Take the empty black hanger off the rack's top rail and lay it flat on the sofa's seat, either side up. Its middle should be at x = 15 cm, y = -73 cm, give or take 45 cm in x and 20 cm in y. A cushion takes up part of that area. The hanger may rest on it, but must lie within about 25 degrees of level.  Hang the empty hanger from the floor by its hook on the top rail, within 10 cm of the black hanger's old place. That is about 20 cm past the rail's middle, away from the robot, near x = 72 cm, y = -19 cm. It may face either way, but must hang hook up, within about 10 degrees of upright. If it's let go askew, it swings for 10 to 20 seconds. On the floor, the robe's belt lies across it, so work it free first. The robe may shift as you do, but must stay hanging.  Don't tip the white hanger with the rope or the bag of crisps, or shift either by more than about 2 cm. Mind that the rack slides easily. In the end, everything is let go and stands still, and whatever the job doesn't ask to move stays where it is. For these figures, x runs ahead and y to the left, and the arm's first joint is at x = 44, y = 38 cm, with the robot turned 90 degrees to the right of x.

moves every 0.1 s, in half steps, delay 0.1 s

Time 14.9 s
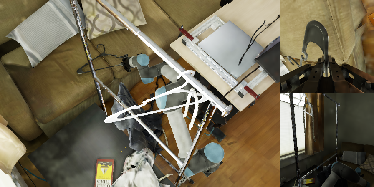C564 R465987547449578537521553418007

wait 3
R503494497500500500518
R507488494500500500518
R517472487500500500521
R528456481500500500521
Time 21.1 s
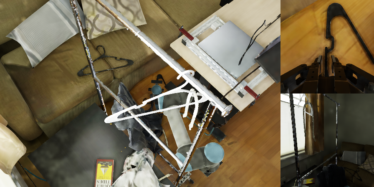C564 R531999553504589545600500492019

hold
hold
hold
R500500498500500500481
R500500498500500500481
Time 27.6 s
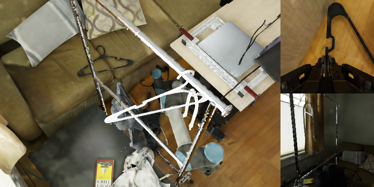C564 R534999579506591540585516450007

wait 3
R485496489498498500493
R467488477496498501493
R452482465494496501493
R439476455495496503493
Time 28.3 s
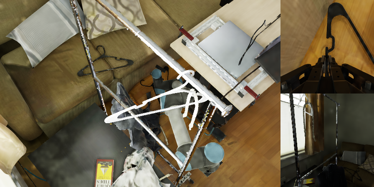C564 R533999578506592539585516450007

R433466447494494500493
R432458441493490498493
R434446432495488495493
R436438427496486493493
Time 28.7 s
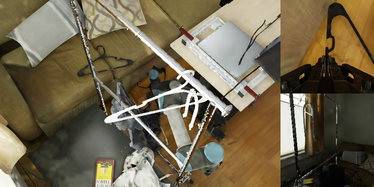C564 R525999571505593537586514452007

R443422420500486490493
R450410414503484489493
R460388405505484488493
R468370397507482488493
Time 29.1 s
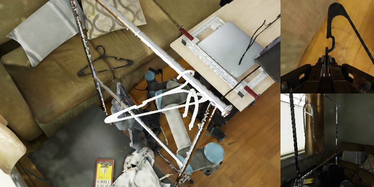C564 R519999561507593537590511457007

R475348391507482488493
R478334388507480488493
R483316393505480488493
R487304398506478490493
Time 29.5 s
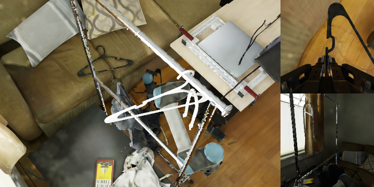C564 R516999549508591541593508464007

R492290409504478491493
R494280419504478491493
R496274427502478491493
R495270431502476491493
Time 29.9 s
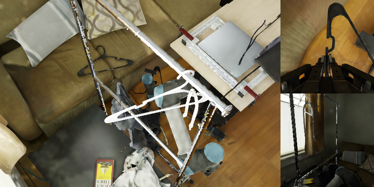C564 R515999539508590543596505473007

R496268435500476492493
R495268437500476492493
R494266444500474492493
R491266449500474492493
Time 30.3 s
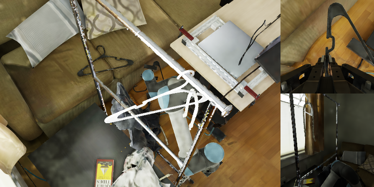C564 R515999532507589544598502482007

R493266448500470494493
R493266446499466494493
R496268441499462496493
R498268435499458496493
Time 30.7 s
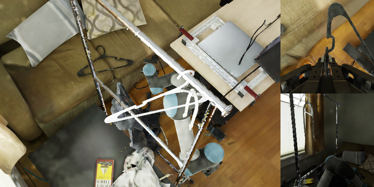C564 R514977526504589545600499494007

R502272427499452496493
R506274424499448496493
R508276418501442498493
R511278413501440498493
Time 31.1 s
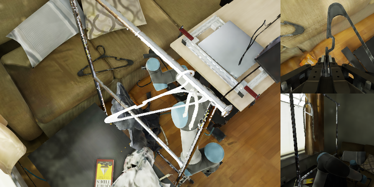C564 R515949518496589545599498514007

R513276419500434498493
R513274427500430498493
R532276440495418495493
R553278450492408494493
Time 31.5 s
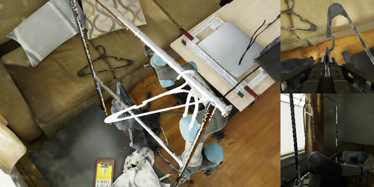C564 R516922509484590542591497541007

R585306462492400494493
R612332470493394496493
R638372482496396499493
R656402490499398504493
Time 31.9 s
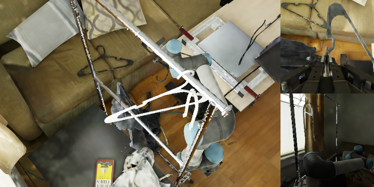C564 R527900504472592529566497575007

R671434500502402510493
R679458509506406515493
R691482520505408513493
R699500530505408511493
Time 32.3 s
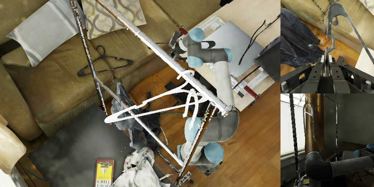C564 R548893504460591515531498595007

R710514540504406507493
R720524546501404506493
R720530548501404504493
R718532548499406504493
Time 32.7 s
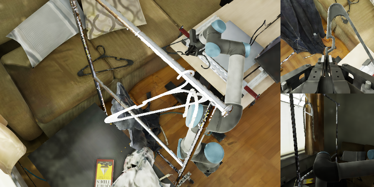C564 R573894509455589499492497600007

R694534542499418502493
R668536538499428502493
R630540531499446502493
R599544527499460502493
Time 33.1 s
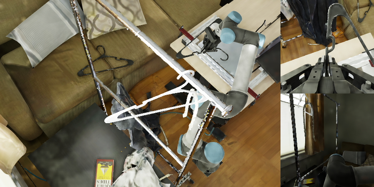C564 R596898514458589484459497591007

R570550524498474500493
R550556520498484500493
R535556518500492500493
R527556518
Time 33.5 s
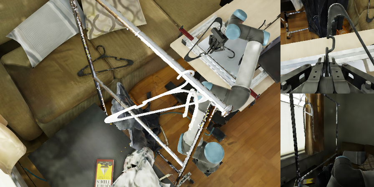C564 R604903516459589480450497587007

R518546514
R511534510
R506522507
R503516503
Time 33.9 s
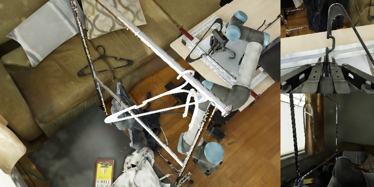C564 R606908518459589480450496586007

R503512503
R502510501
R502510501
R502510501
R502510501
R502508501
R500508502
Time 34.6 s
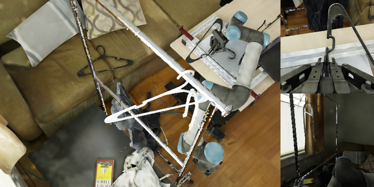C564 R606908518459589480450496586007

R500506502
R500504502
hold
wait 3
R500496500498500500514
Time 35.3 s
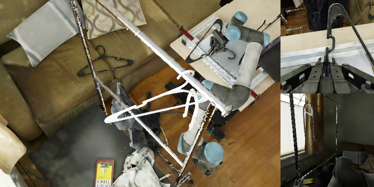C564 R606909518459589480450497586007

R500492500498500500510
R496472499500500500515
R493456498500498498515
R470446497502490483513
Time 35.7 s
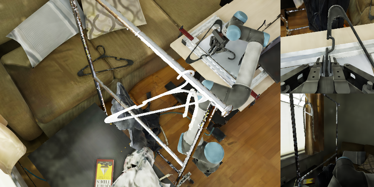C564 R606908518459589479450497586018

R448442499504480468508
R420452501508466449507
R398460505512456433505
R385468508515450420500
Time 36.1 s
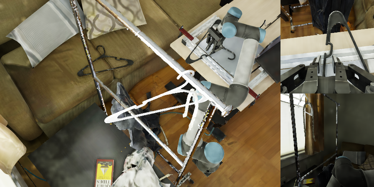C564 R600903518474594476441504581026

R377472510515446414500
R371474512517444411500
R369474512519442411500
R373476513518446415500
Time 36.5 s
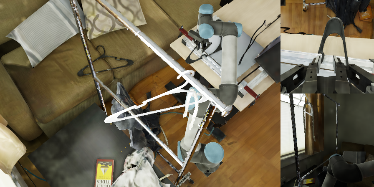C564 R585901519515597480429524566027

R379480512517448419500
R397484509514456433500
R414488509511464444500
R439492505507476461500
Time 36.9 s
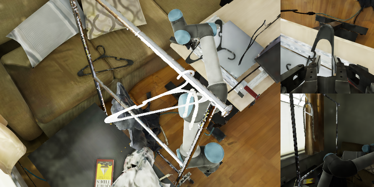C564 R572898520547588493428544553027

R462496503504484476500
R478498501503492487500
R487500499500496494500
R492500500
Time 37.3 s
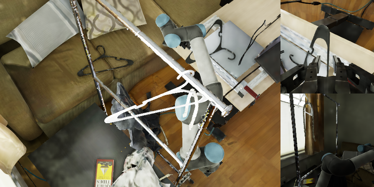C564 R568898521556583497429550550027

R494502500
R496500499
R496498499
R496498499
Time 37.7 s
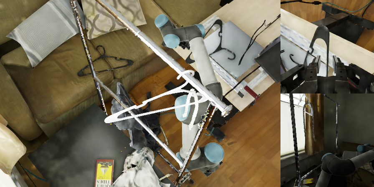C564 R567898521557582497429550549027

R496498499
R496498499
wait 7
R516520500
R531542499
R545564499500502500500
R555578497
R555576497
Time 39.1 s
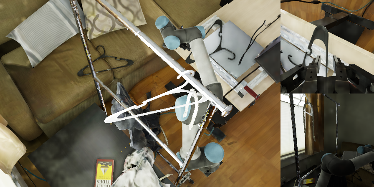C564 R570903521557582497429550550027

R550572496
R546562495500502500494
R542554496500502500494
R532538494500502500473
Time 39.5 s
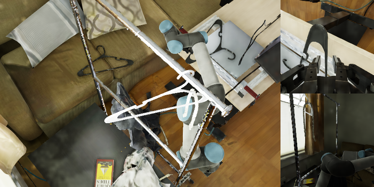C564 R576912521557582497430550550027

R522524497500502500473
R514512497500500500477
R510506498500500500479
R507502496500500500490
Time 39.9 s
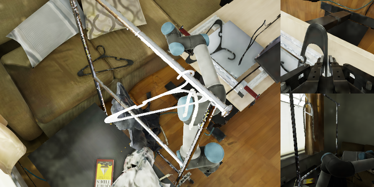C564 R578914521557582497430550551007

R505502497500500500493
R505502497500500500493
R505502497500500500493
R505502497
R505502497
R505502497
R505502497
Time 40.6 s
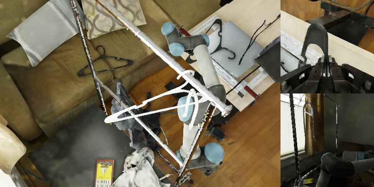C564 R578914521557582497430550551007

R501472496
R499444494
R496424493
R492410494
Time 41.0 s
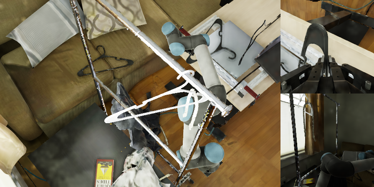C564 R578911520557582497430551550007

R493426496
R493446498
R494466500
R494480500
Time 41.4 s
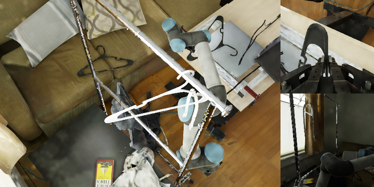C564 R578904519557582496430551550007

R494488501
R496496501
hold
R498504500
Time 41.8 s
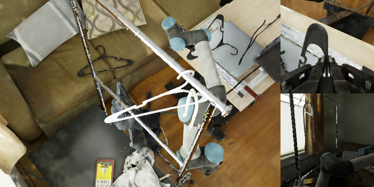C564 R578902519557582497430550550007

R498506500
R498506500
R498506500
R498506500
R500504500
hold
